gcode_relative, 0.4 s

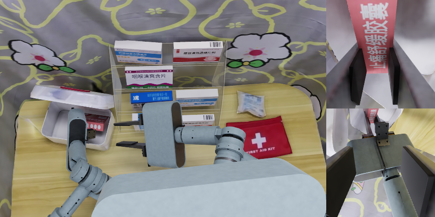R 384 115 220, 25 81 -54, -91 0 -42, 45. L 478 278 75, 63 23 -74, -77 21 -60, 20. Camera 159 31 1020, 33 -4 -94, -11 -99 0

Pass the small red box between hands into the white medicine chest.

T2 G91 G1 X-1.4 Y-0.3 Z-4.6 A0.0 B0.3 C-0.1 S34.2
